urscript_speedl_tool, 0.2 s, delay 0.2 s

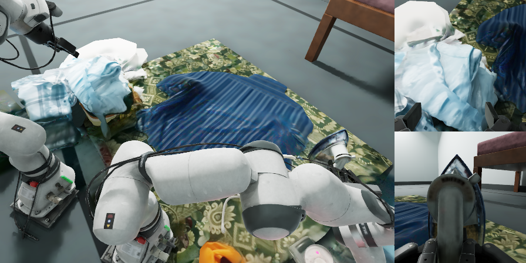R 548 764 447, 9 3 100, 100 0 -9, 28. L -496 472 765, 19 87 45, 91 2 -41, 89. Camera 881, 0 78 63, 100 0 0

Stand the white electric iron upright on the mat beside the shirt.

speedl(in_tool([-0.011, -0.001, -0.026, 0.00, 0.00, 0.00]), a=5) # right
rq_move(255) # right
speedl(in_tool([0.000, 0.000, 0.000, 0.00, 0.00, 0.00]), a=5) # left
rq_move(0) # left
